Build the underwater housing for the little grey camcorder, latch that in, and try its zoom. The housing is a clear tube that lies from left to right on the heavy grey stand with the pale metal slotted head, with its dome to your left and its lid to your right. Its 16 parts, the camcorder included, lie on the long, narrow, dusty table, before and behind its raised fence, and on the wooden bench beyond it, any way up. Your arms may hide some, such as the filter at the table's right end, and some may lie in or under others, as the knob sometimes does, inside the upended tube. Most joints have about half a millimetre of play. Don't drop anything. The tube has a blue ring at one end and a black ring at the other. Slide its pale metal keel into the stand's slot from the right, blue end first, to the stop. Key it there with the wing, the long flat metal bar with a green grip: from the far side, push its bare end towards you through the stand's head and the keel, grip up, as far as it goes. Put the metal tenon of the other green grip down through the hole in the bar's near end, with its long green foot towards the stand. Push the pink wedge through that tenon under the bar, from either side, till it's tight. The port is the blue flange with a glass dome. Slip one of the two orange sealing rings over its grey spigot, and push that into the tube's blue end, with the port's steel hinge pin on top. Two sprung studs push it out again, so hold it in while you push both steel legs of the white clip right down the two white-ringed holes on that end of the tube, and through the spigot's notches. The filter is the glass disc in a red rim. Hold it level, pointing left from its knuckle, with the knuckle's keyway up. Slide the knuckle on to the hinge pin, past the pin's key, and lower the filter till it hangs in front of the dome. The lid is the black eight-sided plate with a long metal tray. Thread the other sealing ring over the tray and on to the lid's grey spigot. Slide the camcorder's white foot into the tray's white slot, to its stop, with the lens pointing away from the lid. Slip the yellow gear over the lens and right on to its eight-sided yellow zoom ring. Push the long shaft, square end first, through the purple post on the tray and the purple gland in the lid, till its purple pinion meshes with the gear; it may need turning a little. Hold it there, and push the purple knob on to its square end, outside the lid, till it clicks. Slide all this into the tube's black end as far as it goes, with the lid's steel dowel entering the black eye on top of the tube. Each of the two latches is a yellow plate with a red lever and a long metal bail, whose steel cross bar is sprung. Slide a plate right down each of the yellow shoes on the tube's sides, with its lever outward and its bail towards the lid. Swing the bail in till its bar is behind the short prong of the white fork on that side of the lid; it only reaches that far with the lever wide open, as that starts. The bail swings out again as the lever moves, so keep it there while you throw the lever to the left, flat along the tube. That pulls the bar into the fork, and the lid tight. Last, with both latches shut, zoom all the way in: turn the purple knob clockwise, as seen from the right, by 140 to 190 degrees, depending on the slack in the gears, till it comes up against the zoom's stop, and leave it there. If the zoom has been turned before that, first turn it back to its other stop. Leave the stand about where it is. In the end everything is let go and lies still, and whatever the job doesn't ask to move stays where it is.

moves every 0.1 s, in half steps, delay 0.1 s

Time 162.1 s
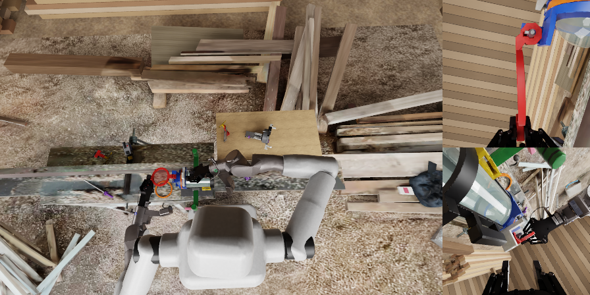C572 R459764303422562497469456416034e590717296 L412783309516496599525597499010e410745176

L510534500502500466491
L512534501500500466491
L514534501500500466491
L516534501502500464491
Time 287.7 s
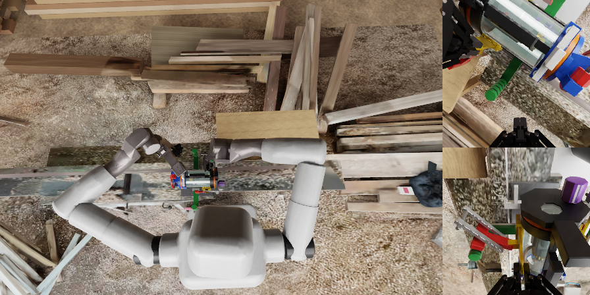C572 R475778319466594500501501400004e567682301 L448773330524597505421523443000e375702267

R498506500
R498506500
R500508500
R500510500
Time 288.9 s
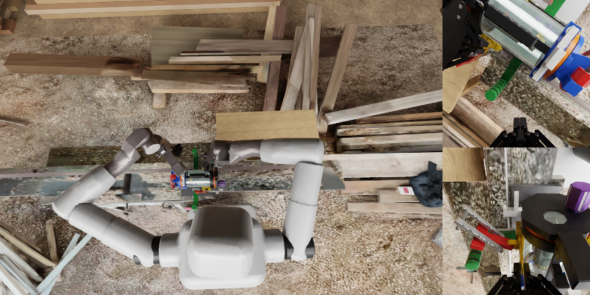C572 R475783319466594500501501400004e566685302 L448773330524597505421523443000e375702267

R500510500
R500510500
R498510500
R498510500
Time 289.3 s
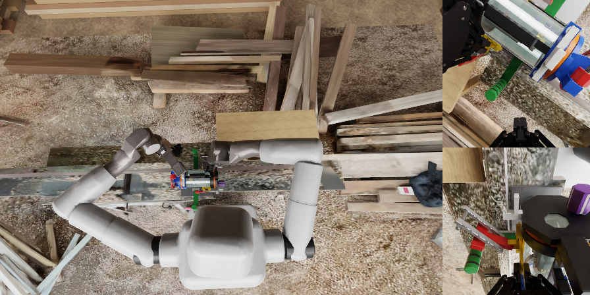C572 R475784319466594500501501400004e566686302 L448773330524597505421523443000e375702267

R500508500
R500508500
R500508500
R500506500
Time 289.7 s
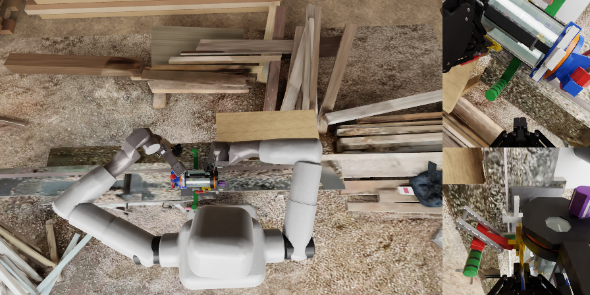C572 R475786319466594500501501400004e566687302 L448773330524597505421523443000e375702267

R498506500
R498508500
R500506500
R500504500
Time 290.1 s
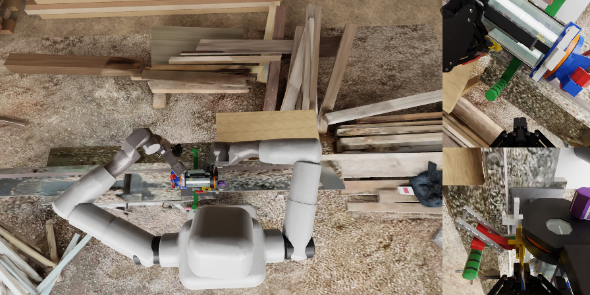C572 R475787319466594500501501400004e565687303 L448773330524597505421523443000e375702267

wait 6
R500504498500500500514
R500504498500500500507
hold
hold
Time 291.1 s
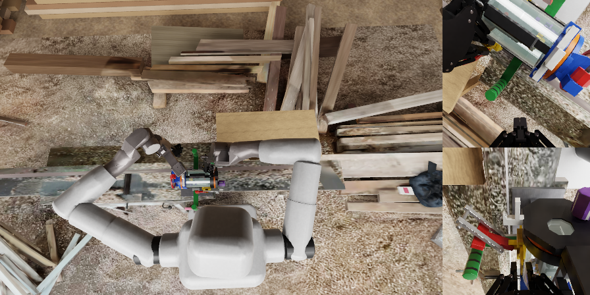C572 R475787319466594501501501400011e565688303 L448773330524597505421523443000e375702267

hold
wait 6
R504476500
R508450500
R515438515496508504500
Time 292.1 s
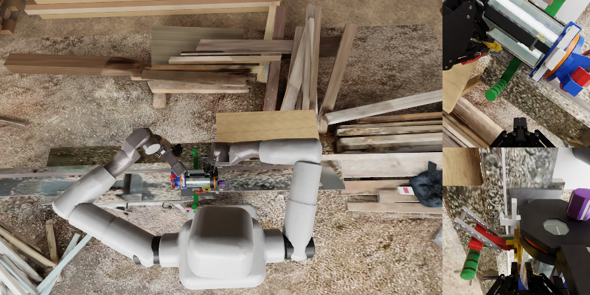C572 R476785318466594500501500400010e567687302 L448773330524597505421523443000e376701267

R521440525492514508500
R539470558487526513490 L520508503e511476515
R550494585481536519490 L538516506e523472531
R556528589477538519500 L566526507498500502500
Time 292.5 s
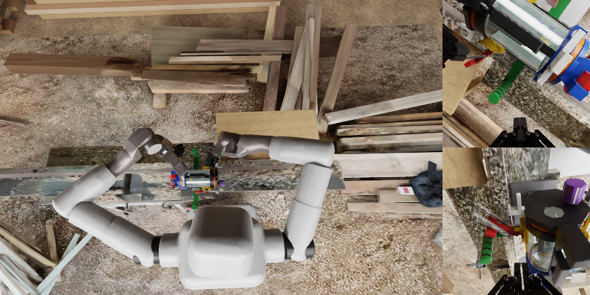C572 R481777325459591497489491401001e574685300 L451774330525597505421523443000e377700270

R550546583477536519500 L592536506
R539540560481528513500e530558501 L594538499
R530526545488522509500e522544501 L582536496
R509508522494512508500 L560526497
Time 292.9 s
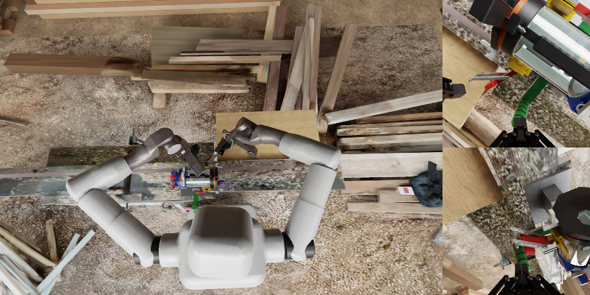C572 R489784339448585494470475408000e582694300 L468781331524597504421522442000e386698281

R506502510 L542518496
L520508499
R502498504 L508502500
R502498504
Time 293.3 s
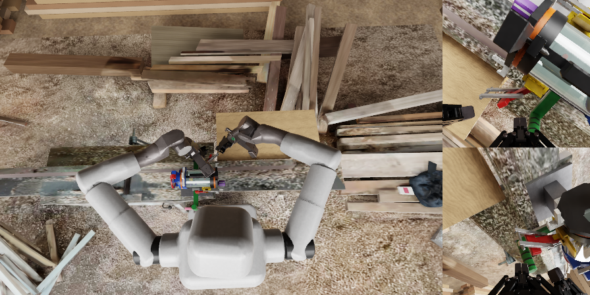C572 R490785340446584494467473409000e583697300 L476784330524597504421522443000e391699286

R502498502
hold
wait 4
R490512500
R480526497
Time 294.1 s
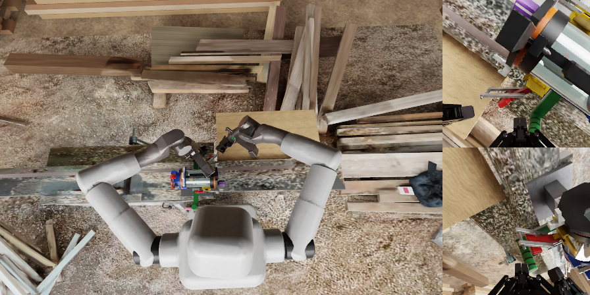C572 R490785341446584495467473410000e583697300 L476784330524597504421522442000e391700286

R474536495
R474538497
R488526495 Le504484500
R500512492 Le504482500
